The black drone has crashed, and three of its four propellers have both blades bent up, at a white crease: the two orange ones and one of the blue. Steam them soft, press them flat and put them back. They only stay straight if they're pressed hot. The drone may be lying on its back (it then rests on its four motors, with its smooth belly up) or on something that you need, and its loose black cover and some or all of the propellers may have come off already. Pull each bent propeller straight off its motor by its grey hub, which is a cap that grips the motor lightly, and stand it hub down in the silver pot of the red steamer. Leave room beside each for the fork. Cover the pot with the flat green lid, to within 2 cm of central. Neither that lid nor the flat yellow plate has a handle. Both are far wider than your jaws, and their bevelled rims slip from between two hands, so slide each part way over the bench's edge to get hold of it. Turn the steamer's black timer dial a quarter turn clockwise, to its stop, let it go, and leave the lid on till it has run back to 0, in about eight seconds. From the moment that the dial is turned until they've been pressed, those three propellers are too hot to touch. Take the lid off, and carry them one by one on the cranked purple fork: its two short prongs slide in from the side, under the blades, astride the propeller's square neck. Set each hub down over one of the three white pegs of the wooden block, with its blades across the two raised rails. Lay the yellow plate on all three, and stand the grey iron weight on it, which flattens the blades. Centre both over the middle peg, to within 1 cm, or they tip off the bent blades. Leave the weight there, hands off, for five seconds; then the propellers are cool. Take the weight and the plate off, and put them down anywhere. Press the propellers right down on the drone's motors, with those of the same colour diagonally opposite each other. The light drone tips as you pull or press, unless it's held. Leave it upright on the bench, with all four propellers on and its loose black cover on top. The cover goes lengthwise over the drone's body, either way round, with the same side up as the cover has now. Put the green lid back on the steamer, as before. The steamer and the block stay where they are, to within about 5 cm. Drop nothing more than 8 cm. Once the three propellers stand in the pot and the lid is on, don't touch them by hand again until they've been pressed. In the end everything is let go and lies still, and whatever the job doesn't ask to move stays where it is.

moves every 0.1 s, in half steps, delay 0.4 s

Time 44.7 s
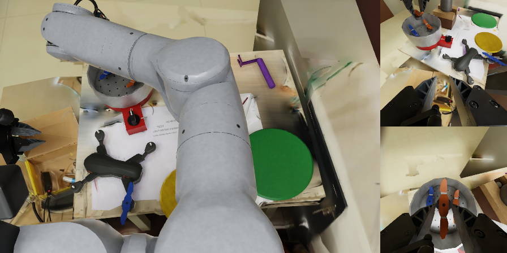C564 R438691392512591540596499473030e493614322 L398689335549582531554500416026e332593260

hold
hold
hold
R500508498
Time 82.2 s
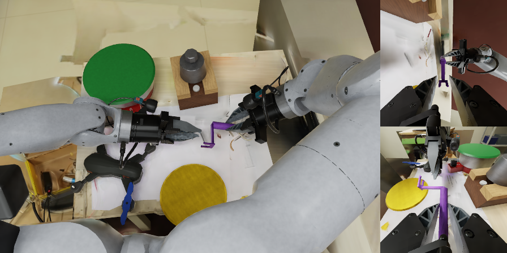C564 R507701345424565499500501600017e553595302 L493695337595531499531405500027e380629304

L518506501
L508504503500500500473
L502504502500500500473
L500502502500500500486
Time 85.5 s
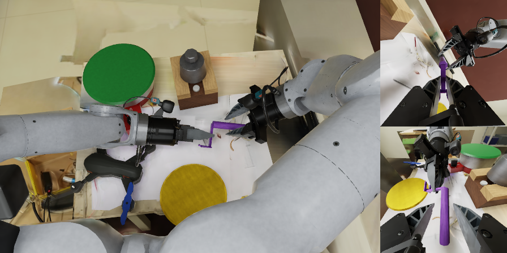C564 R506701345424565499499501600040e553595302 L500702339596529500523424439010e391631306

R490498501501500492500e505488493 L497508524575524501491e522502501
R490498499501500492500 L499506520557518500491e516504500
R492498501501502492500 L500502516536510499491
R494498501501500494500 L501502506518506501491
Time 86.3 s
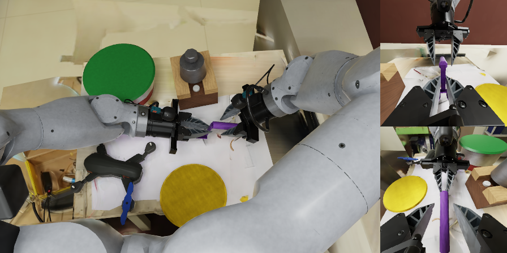C564 R503701345431573500500500600040e554591301 L499706345595530499499499400010e399630307

hold
R496498499
R492496501498500498500
R488492500
R486492500
R492494501500500500467
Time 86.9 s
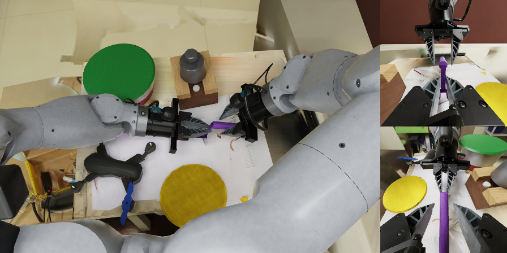C564 R503701345432573500500500600040e554590301 L499706345595530499499499400010e399630307

R498498502500500500467
R500500500500500500479
R500500500500500500491
R500500500500500500491
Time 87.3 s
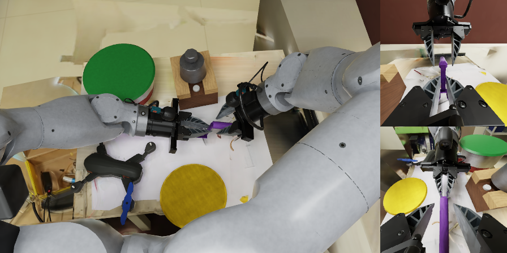C564 R501700345432574499500501600028e553590302 L499706345595530499499499400010e399630307

R500500500500500500491
hold
hold
hold
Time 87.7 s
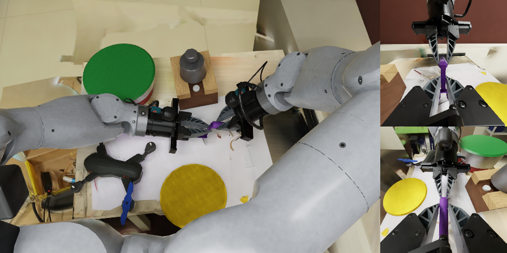C564 R501700345432574499500501600017e553589302 L499706345595530499499499400010e399630307

hold
L500500500500500500507
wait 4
L500500500500500500514
L500500500500500500513
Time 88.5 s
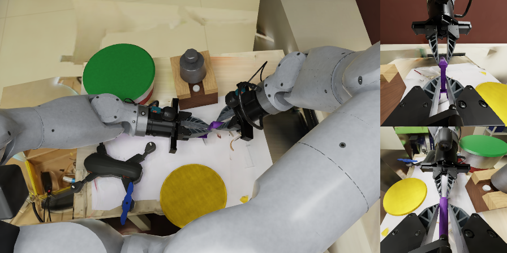C564 R501700345432574499500501600017e553589302 L499706345595530499499499400010e399630307

L500500500500500500508
hold
hold
hold
L500500500500500500508
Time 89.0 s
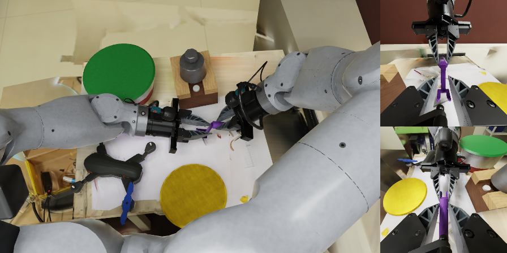C564 R501700345432574499500501600017e553589302 L499706345595530499499499400022e399630307

L500500500500500500508
L500500500500500500505
hold
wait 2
R502500500 L484496500
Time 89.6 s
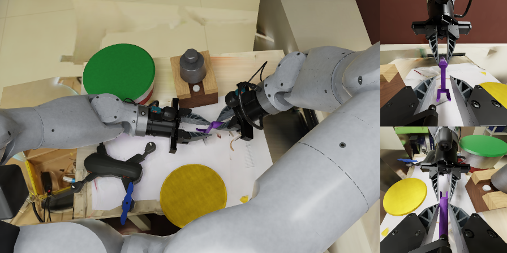C564 R501700345432574499500501600017e553589302 L499706345595530499499499400029e399630307

L468490499
R506500501 L447482503
R508498499 L439476501
R516498500501504494490 L456448522494490513500
R522498503500508488490 L480422542486484526500
R533492507499512480490 L497396560483480534507
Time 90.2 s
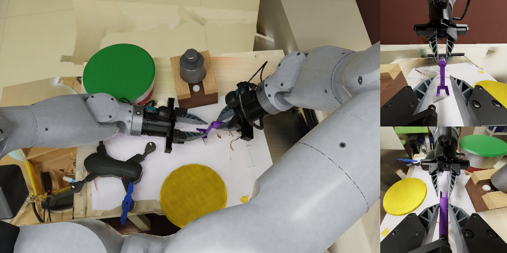C564 R501699346433574499500501600017e554589301 L493704345595530498499499400029e394626308

R541490508500516474490 L499398575482474540507
R547486511500518474490 L503408579484466542509
R547486511500516474490 L505418581488458545506
R537488511501512480490 L509432576488456545508e543442512
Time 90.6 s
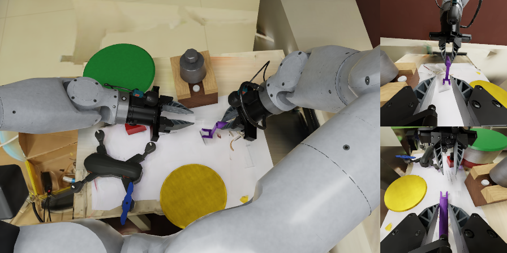C564 R506700345440580501505502600017e555586299 L487693353588547505511490401032e386611312

R523490507500508486490 L511440578490456543506e567462512
R512494504501504494490 L511460580495452538508
R502498502 L511474580499452536505
L511496552499468524500
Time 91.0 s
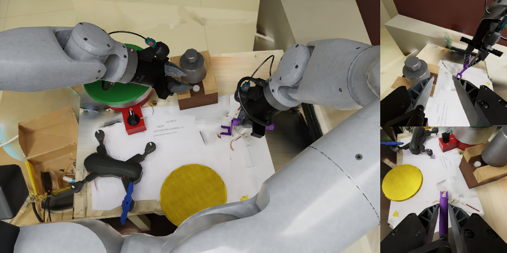C564 R515698347456590506516501599017e557581296 L486678369563575521544487411043e390595316

L514506530501486510500
L502512512499494504500
L499506504
L498504500
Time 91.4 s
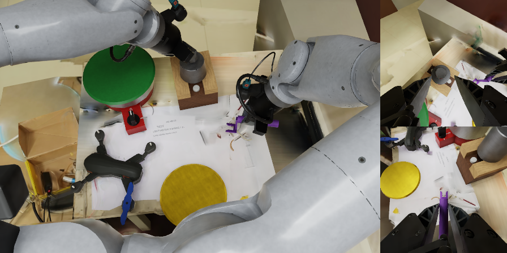C564 R516698348459591507517500598017e557580295 L487673384535588534571499430050e404591317

L498504498
L498504498
hold
hold
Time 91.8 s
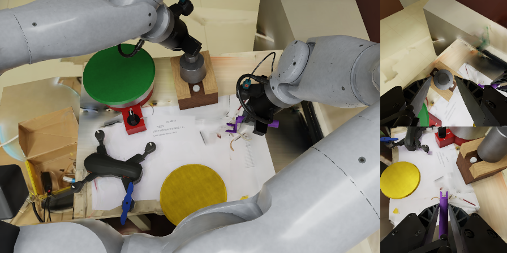C564 R516698348459591507518500598017e557580295 L487674386532588534573500431050e409592317

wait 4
L500506500
L500512500
L502522500
L502528500
L502532498
L502530500
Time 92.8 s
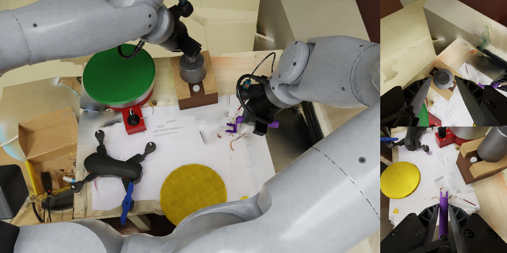C564 R516698348459591507518500598017e557580295 L487676385532588534573500432050e409593317

L502522500
L502514502
L502504502500500500460
L502500502500500500460
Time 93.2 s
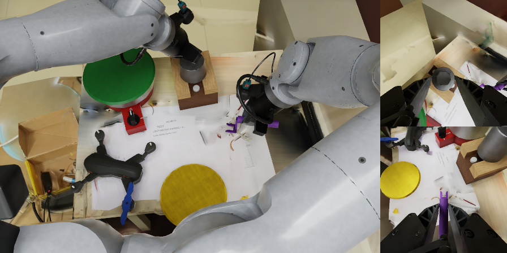C564 R516698348459591507518500598016e557580295 L487682385532588534573500432050e410596317

L502500500500500500463
L500500502502500500470
L500498502502500500470
L500498502500500500470
